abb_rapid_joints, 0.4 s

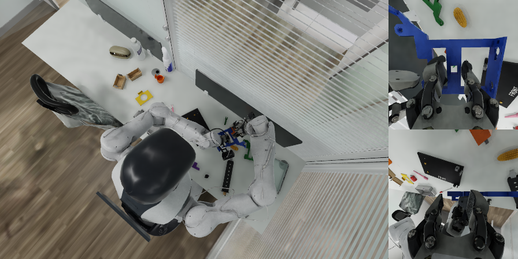R joints 11 -56 -12 -69 42 43 70, 481 -135 227, -12 39 -91, -27 -90 -35, 49. L joints 23 -88 -11 -88 70 -36 -68, 415 -142 170, 43 -32 -84, -73 42 -54, 29. Camera 139 -96 1312, 17 13 -98, 63 -77 1
T_ROB_R: MoveAbsJ [11.0,-55.5,-12.0,-68.9,42.3,43.1,70.4], vmax, fine, tool0;
T_ROB_R: g_MoveTo 48.7;
T_ROB_L: MoveAbsJ [23.4,-88.0,-10.6,-88.4,69.8,-36.0,-68.2], vmax, fine, tool0;
T_ROB_L: g_MoveTo 29.3;

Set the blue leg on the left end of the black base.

T_ROB_R: MoveAbsJ [10.9,-56.2,-14.2,-68.8,45.1,41.8,68.0], vmax, fine, tool0;
T_ROB_R: g_MoveTo 45.5;
T_ROB_L: g_MoveTo 0.0;
